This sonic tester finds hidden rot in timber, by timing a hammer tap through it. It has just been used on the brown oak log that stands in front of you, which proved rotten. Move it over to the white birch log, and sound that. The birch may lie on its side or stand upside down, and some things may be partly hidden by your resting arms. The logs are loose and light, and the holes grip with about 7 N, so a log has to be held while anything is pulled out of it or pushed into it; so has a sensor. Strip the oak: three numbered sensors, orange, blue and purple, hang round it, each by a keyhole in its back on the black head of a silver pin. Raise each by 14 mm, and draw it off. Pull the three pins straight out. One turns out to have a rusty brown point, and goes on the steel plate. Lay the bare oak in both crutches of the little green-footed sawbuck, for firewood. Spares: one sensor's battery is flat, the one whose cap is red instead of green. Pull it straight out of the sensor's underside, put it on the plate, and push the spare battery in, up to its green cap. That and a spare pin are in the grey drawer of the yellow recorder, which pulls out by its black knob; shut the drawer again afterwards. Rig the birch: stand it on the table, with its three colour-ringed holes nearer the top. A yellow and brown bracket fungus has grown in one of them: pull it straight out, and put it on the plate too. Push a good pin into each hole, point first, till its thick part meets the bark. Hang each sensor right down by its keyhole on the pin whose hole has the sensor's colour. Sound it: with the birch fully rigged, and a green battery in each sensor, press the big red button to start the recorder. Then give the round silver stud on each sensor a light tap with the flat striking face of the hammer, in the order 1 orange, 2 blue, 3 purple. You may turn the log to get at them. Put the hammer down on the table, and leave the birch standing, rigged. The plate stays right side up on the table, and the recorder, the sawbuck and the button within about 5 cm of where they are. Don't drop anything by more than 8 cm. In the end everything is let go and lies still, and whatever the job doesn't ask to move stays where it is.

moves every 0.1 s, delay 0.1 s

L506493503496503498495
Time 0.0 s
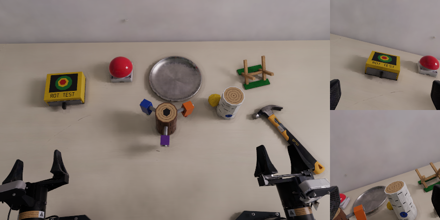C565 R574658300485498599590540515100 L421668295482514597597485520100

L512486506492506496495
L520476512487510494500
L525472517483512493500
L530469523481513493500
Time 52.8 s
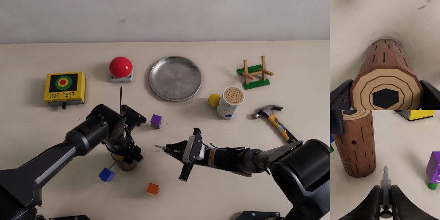C565 R507701311414541532535500594011 L473692306501600501579500439070

R520514531499514499490 L498485499
R517513535499513499490 L498486499500498500490
R514511540499513499490 L498486499500495500490
R512511545499513499490 L498487498500492500490
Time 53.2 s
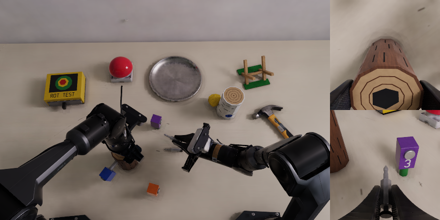C565 R512704320420542542547500588011 L473691307501600501579500439070

R509510534499510499490 L498487498500493501490
R512513533498510498490 L498487498500484500490
R514516535497511498490 L498487498500474500490
R517517541497512498490 L497487498500466500490
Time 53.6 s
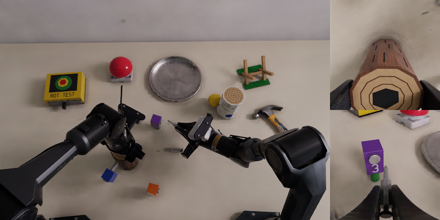C565 R516706333425541552557499582011 L473691307501600501588500453070

R516522537497511498490 L498487498499454500490
R515526530497510498490 L498487499499445500490
R510528518497506498490 L498487499499439500490
R505526510498504499490 L498487498500437499490
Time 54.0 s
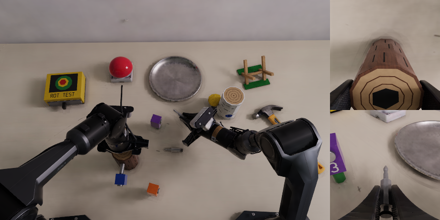C565 R520712343432544559565500576011 L473691306500600501600500508070

R501518505 L497488498500436500490
R500511504 L497488498500436500490
R500505504500501500520 L498488498500439500490
R499503504500500500520 L498487498500442500490
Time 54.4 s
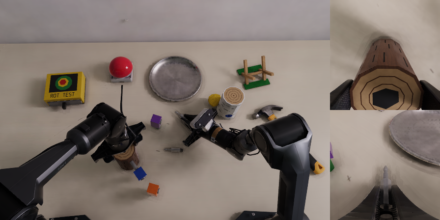C565 R521716343433544559566501575013 L473691305499600500575500566070

R499503503500500500514 L498487498500457500490
R499504503 L498487499501472500490
R501499501 L498487499501487500490
R503494499 L497488499501495501490
